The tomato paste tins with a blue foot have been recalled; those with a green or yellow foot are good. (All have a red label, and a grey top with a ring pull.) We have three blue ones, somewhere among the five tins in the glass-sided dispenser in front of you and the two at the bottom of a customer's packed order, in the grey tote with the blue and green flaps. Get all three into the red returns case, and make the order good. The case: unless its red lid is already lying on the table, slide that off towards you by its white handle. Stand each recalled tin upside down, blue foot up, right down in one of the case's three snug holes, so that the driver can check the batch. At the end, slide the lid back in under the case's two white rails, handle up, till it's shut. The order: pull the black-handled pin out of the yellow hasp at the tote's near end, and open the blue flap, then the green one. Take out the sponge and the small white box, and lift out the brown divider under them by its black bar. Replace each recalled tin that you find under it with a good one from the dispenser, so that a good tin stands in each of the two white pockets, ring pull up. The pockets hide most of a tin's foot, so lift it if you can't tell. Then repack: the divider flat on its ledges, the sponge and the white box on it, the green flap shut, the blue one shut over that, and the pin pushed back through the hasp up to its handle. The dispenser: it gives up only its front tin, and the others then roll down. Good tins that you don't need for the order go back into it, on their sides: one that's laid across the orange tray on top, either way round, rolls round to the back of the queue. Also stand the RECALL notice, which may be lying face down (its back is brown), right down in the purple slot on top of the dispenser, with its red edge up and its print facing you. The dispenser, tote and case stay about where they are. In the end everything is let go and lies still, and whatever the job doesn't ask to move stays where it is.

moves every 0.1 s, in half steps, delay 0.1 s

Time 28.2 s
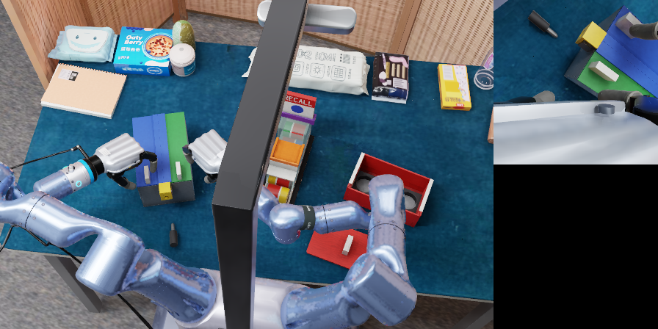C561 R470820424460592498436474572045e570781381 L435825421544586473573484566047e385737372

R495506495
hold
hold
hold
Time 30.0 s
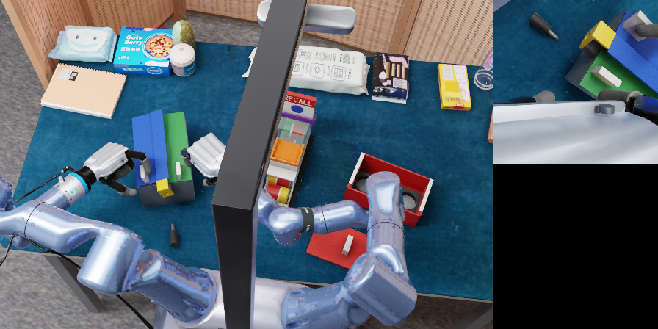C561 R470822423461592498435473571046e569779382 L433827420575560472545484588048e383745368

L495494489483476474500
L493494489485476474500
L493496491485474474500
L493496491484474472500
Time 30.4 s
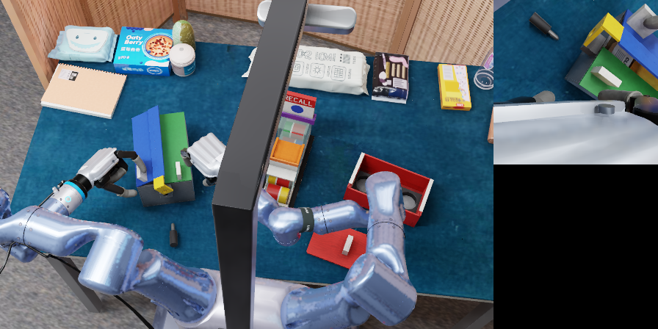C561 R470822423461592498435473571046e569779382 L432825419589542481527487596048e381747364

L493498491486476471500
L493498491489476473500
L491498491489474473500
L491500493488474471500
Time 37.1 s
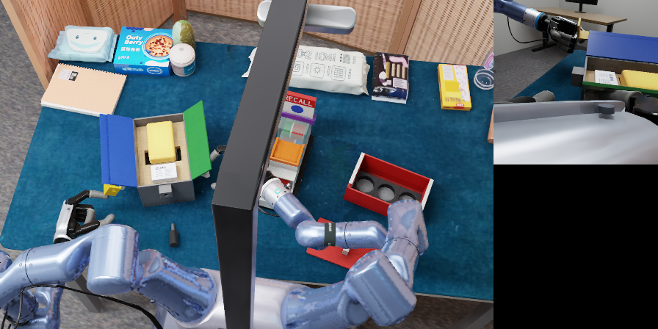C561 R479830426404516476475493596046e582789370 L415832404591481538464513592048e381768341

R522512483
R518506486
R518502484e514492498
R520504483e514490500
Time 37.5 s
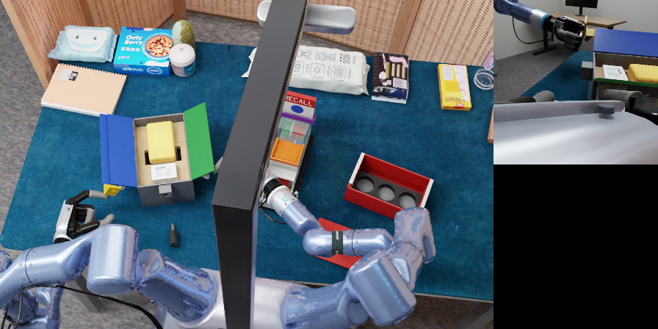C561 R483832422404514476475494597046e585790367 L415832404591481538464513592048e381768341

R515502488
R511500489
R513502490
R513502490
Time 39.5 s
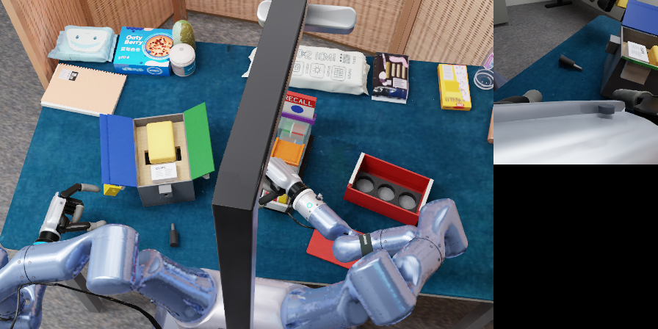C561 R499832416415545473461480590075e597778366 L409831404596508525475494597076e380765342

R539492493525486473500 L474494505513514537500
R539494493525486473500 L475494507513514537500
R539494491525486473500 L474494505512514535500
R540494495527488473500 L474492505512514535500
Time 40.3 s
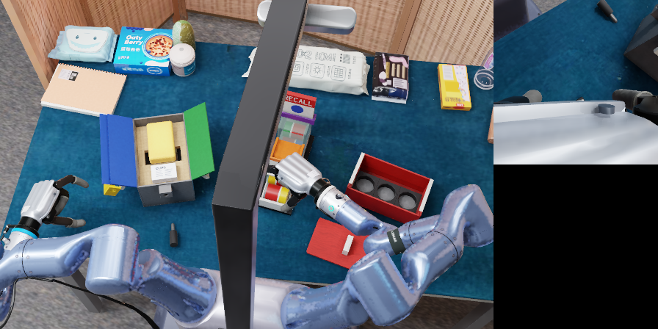C561 R516830413445582483436471571075e606761365 L400829406585551511504472596076e379760345

R537492493525486473500 L504474532514520529500
R539492493525486473500 L515466542515522526500
R539494493525488473500 L522462548515524524500
R537496493523488475500 L533460552515526520500
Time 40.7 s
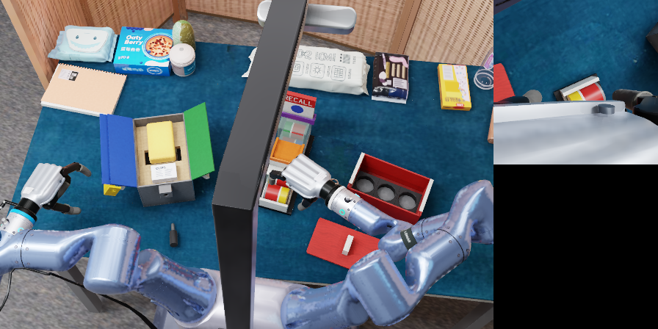C561 R524828412464593495424473559075e608754363 L401824412573568505525466591077e379754351

R534496494521490477500 L535460554512526519500
R526496497516492482500 L529468543510520513500
R526496495514492482500 L530470545510518513500
R532496496519490477500 L534468548510522515500
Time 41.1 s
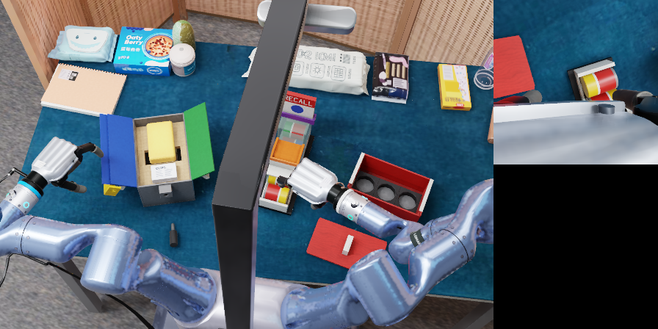C561 R531827411478597506416478550075e610749361 L406817422565576499544463582077e380748359

R526498495516492484500 L532468544509520511500
R530498494516490482500 L534478544512520515500
R537496493523488475500 L539482552513524523500
R524498497514494484500 L527484539510518515500
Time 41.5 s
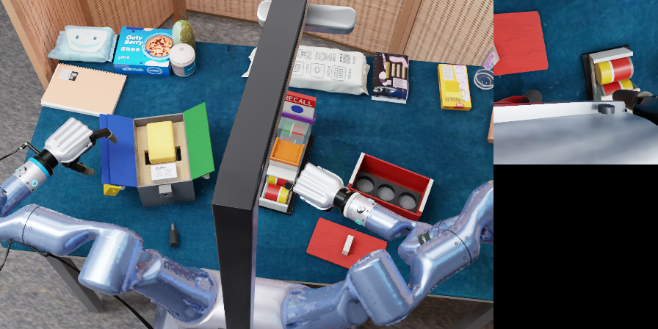C561 R537827410492598519410485541075e611745359 L413812430556583496559463572077e382744365

R521498493512494484500 L526494535510516515500
R534496496521488475500 L535502538513522521500
R543496493525486473500 L546508545515526524500
R543496493525488473500 L544518545515526526500
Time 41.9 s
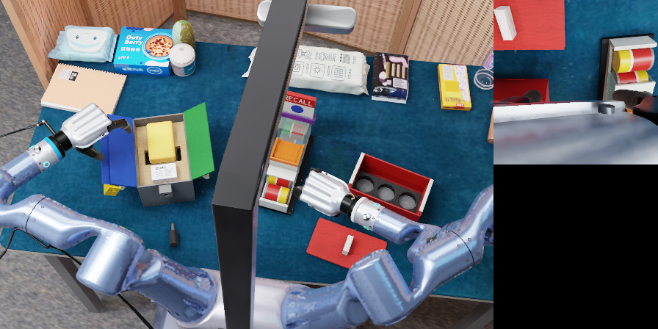C561 R543826409505595532406494533075e612741356 L420811438544590495574467559077e385742372

R526498495514494484500 L545530539515524526500
R506500497 L543536537518524528500
L542540531516524528500
L542538533516524528500
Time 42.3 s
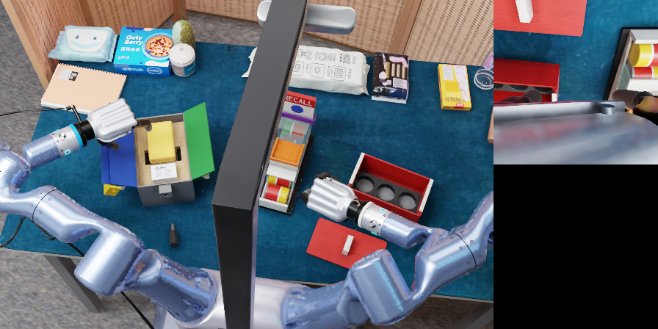C561 R547825408512591540404500529075e613739354 L429818445525597500588477541077e390744380

L538536532513522525500
L534530528513518521500
L525524523510514519500
L516514512505508509500
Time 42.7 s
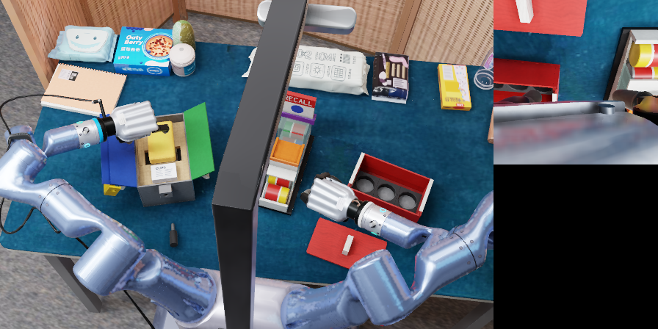C561 R547826408512591540404500529075e613739354 L436824451509599507596489526077e395746387

L511512511505506507500
L511514511505506509500
L515512510505508509500
L513510508503506508500
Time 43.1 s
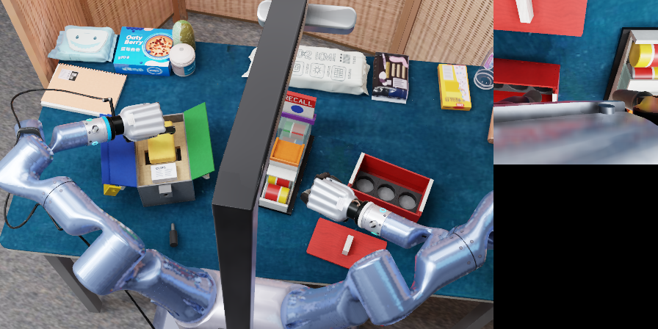C561 R547826408512591540404500529075e613739354 L439827453504599510598494521077e397747389

L509510509503506506500
L509510509505506505500
L509508507505506507500
L509506507503504506500
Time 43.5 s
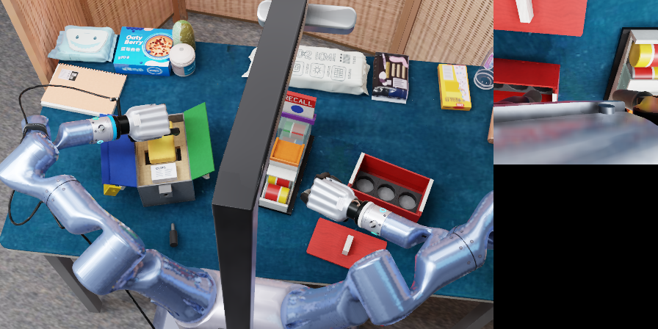C561 R547826408512591540404500529075e613739354 L441829454500599513599498516077e399748391

L506504503
L504502501
hold
hold
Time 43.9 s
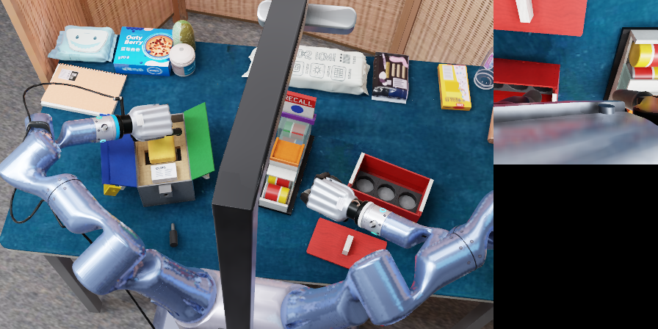C561 R547826408512591540404500529075e613739354 L442829455498599514599500515077e400748392

L502526502
L502552500
L500552498
L496536500
L496516502502500502470
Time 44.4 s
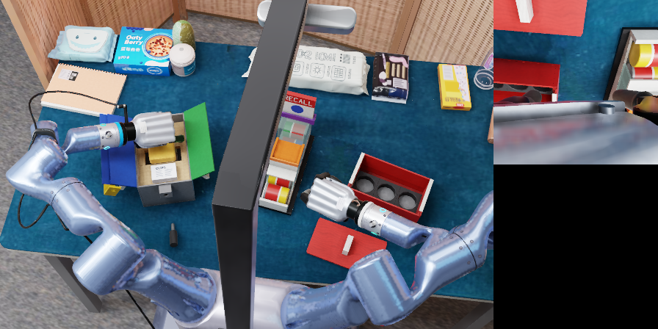C561 R547826408512591540404500529075e613739354 L442838454498599513599500515077e401755392

L498504502502500502470
L498500502500500500486
hold
hold
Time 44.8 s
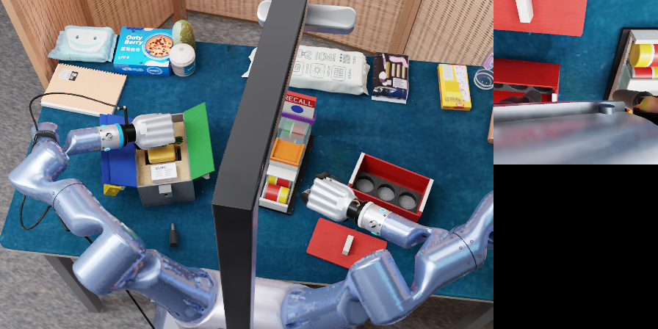C561 R547826408512591540404500529075e613739354 L442839455498599514599500515057e401757392

hold
L500480500
L500462500
L502442500
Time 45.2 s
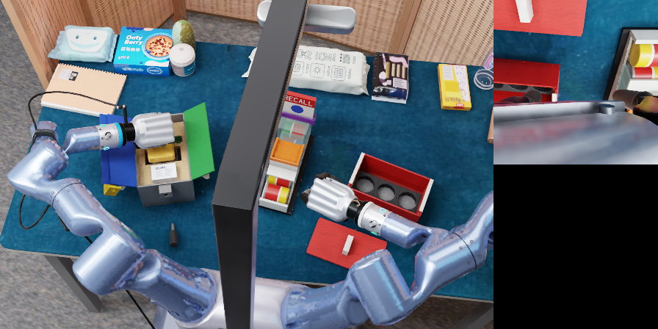C561 R547826408512591540404500529075e613739354 L441837455497599514599500515057e401755392

L504434500
L504458500
L506488499
L504502498
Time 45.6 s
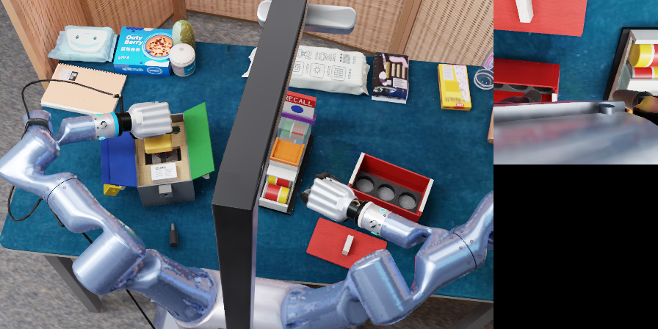C561 R547826408512591540404500529075e613739354 L441827455498599514599500515057e399745391

hold
hold
L513496472502502498500
L523492445501506496500
L531490428499506492500
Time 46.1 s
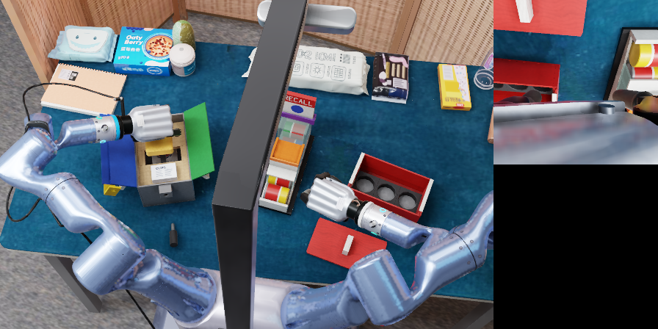C561 R547826408512591540404500529075e613739354 L443827452498599515599500513057e398744390

L522494451499504494500
L522494449499504494500
L523492443501506494500
L529490428499506492500
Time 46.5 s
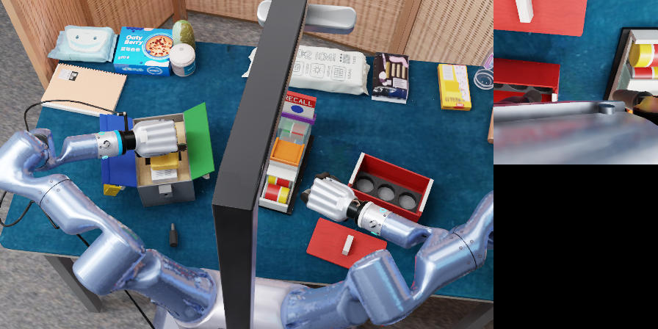C561 R547826408512591540404500529075e613739354 L447826440502599516600496509057e395739387

L520492451499504494500
L520494451499504494500
L523492443501506494500
L529490428499506492500
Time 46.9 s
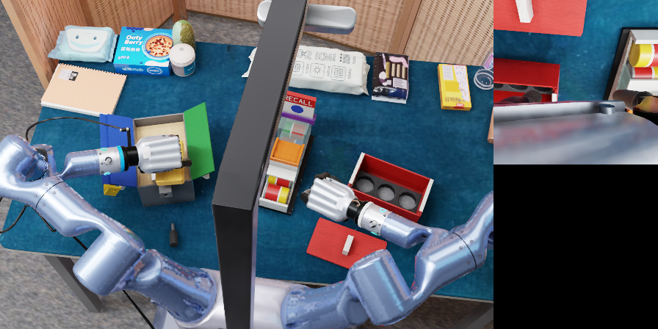C561 R547826408512591540404500529075e613739354 L452824429507598517600492505057e393737383

L518492451499504494500
L520500451500504496500
L525504444501506496500
L529506438498506496500
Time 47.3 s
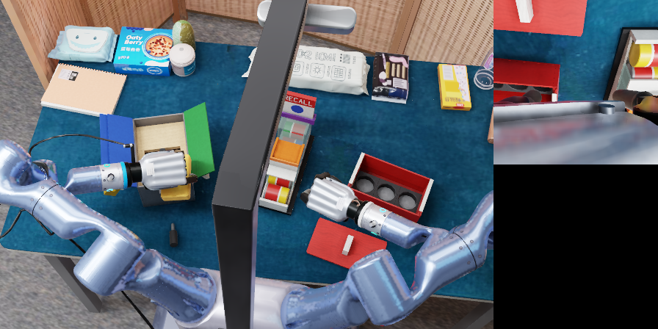C561 R547826408512591540404500529075e613739354 L456823418511598518599489501057e391737381

L530518446498506498500
L534530446498508500500
L525526459
L525536471498504502500
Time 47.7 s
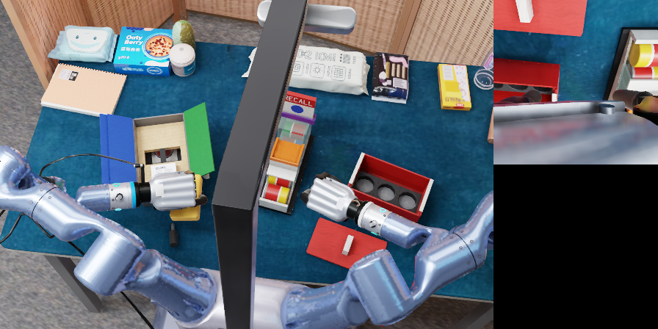C561 R547826408512591540404500529075e613739354 L462827408512598517599488496057e390740380

L527552476499504504500
L524544481499504504500
L517548494499504506500
L520562502499504508500
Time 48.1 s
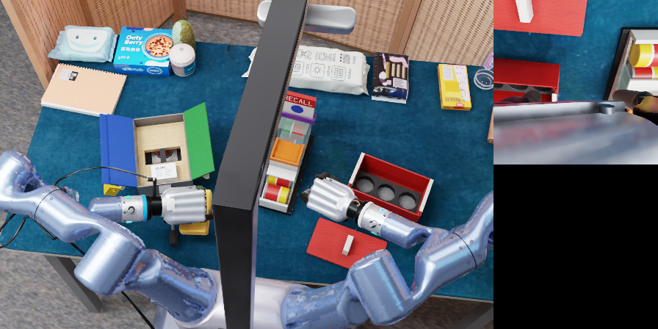C561 R547826408512591540404500529076e613739354 L467836403511598516599490492057e390748381

L523568503499504510500
L519568506499502510500
L517568508501502508500
L511558509501502506500
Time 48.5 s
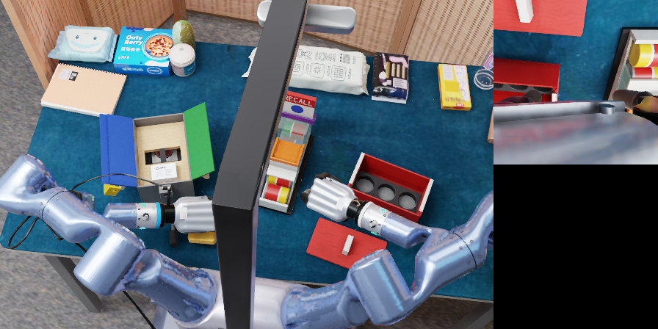C561 R547826408512591540404500529076e613739354 L472849402505599514599496490057e394757384

L505546507
L503540506
L500524502
L496508502500500502533
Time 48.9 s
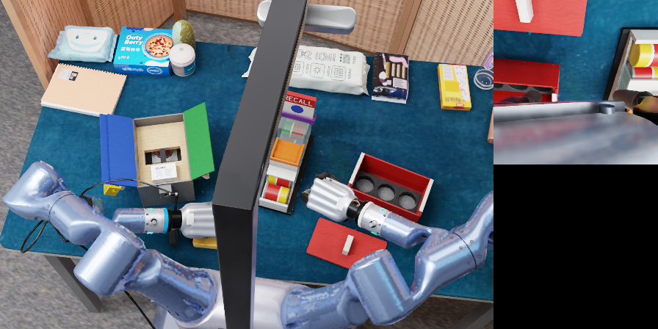C561 R547826408512591540404500529076e613739354 L474858403504599514599498489057e397765385

L498502502500500502533
L498502500500500502517
L500500500500500500505
hold
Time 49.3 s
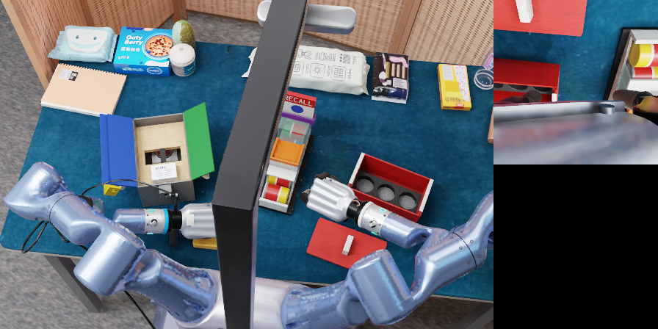C561 R547826408512591540404500529076e613739354 L473859403503599515599499489078e397765385

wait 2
L500486502
L500474502
L502460500
L502454500
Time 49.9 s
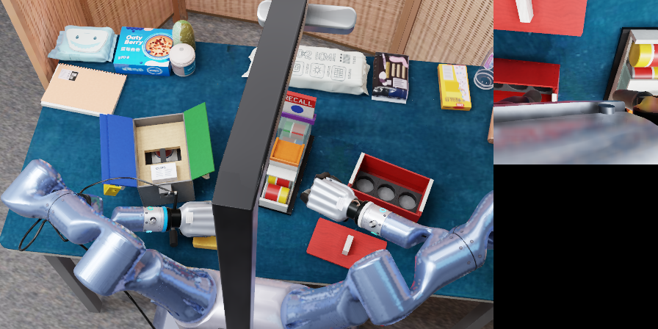C561 R547825408512591540404500529076e613739354 L473856404503599515599499489078e396762386

L504470500
L504488500
hold
hold
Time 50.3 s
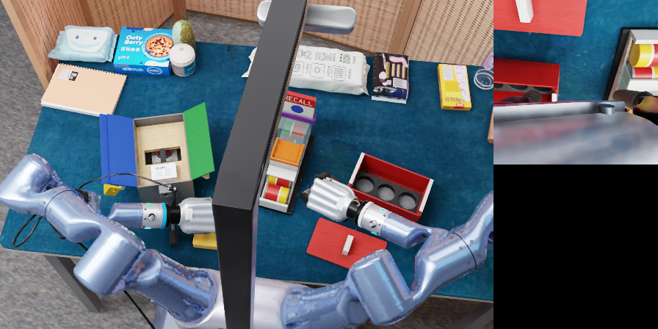C561 R547825408512591540404500529076e613739354 L473851403503599514599499489078e395757386

hold
L478460515500498500495
L455420530500496502495
L446406537500494500500
L452414532500494500500
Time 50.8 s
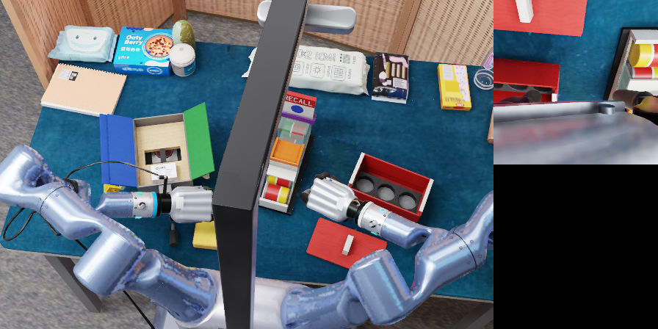C561 R547825408512591540404500529076e613739354 L467841408501599514600500492078e393747385

L447434543500490500500
L448448549500488500500
L449472557500486502500
L454486556502486502500
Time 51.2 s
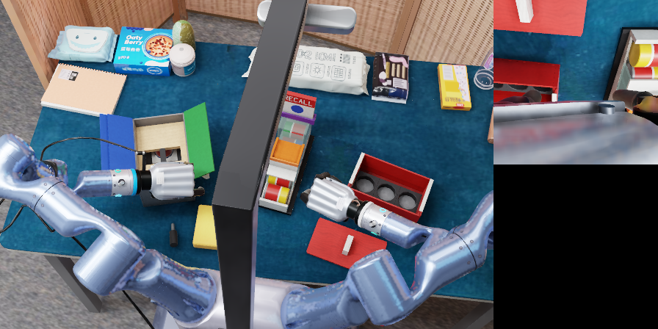C561 R547825408512591540404500529076e613739354 L457828417501599513600499499078e393735382

L461494545502488502500
L468500538500490500500
L476506533500490500500
L482508530502492500500
